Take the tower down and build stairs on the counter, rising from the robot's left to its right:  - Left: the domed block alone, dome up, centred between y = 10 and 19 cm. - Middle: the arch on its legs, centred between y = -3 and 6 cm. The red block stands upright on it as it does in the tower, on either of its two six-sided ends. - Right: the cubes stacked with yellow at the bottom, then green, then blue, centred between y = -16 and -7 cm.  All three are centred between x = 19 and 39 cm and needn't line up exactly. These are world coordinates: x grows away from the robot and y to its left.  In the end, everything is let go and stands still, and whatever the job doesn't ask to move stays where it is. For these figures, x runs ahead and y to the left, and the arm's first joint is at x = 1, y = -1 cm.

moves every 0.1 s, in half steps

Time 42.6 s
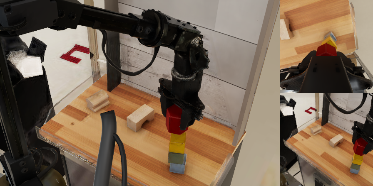C540 R514613365499600501432499574038

R464518563500484500490
R466520559500488500490
R466528557500488500490
R468534561500488500490
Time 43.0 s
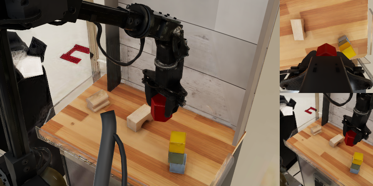C540 R508616376498600500427499568038

R466534561500488500490
R466536561500488500490
R466540561502488500490
R469540553500488500490
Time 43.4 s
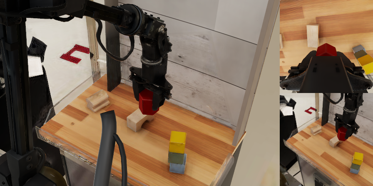C540 R502622386498600499422499562038

R474538544500490500490
R480534536502490500490
R485532527500492502490
R486526523500492500490
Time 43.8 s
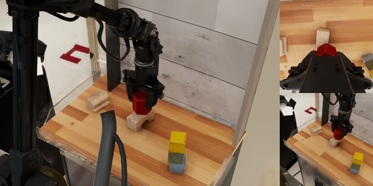C540 R499628392498600498418500558038

R488518517
R493518511
R495520508502496500490
R497520506
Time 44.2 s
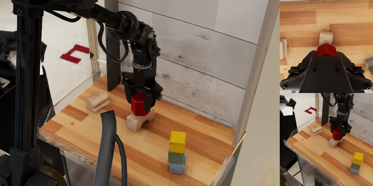C540 R499630393499600499418500557038

R496522504500496500490
R495522506
R494522503500494500490
R494514503
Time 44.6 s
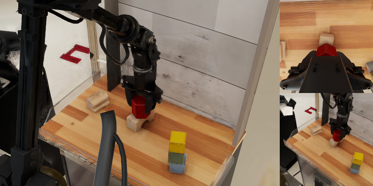C540 R499633394499600499417500556038

R494510503
R494506503
R494506503
R496508504
R495506506
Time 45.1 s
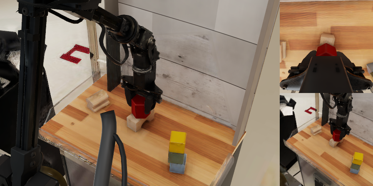C540 R499633394499600499417500555038

R496506502
R496504500
hold
hold
hold
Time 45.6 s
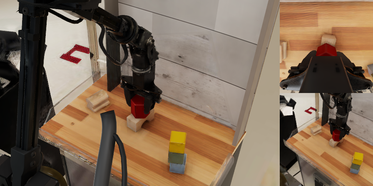C540 R498633395500600500416500554038

R500500498500500502517
R502498500500500500517
R500476498500502500514
R500454500
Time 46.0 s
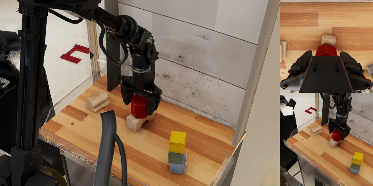C540 R498632394499600499416500554055

R512444485500494500500
R521442466502488500500
R531454451502488500500
R540466438500490500500
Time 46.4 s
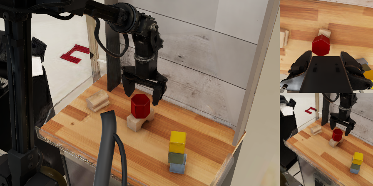C540 R501623390500600501410499543055

R539476432498490502500
R537480433500490502500
R537482431500490500500
R535486433498492500500
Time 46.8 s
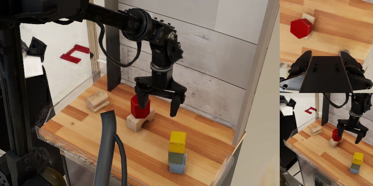C540 R508620378500600501405500533055

R520490460
R515494465500498502500
R518496462500492502500
R518496462500494502500
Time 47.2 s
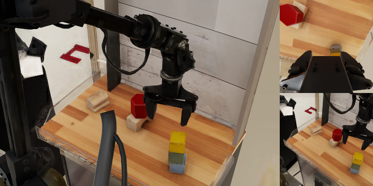C540 R512620371500600501404500527055

R515496467500496502500
R511496475
R508498479498498500500
R508500481500494500500
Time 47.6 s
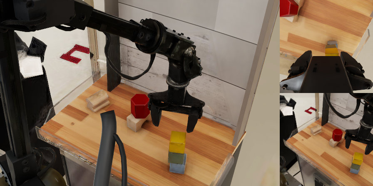C540 R514620367499600501403499522055

R508502483500494500500
R508502483500496500500
R508502483500494500500
R508502485
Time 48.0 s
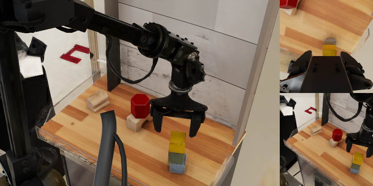C540 R515621365499600500401499517055

R507500491
R503500492
R503498494
R503498494
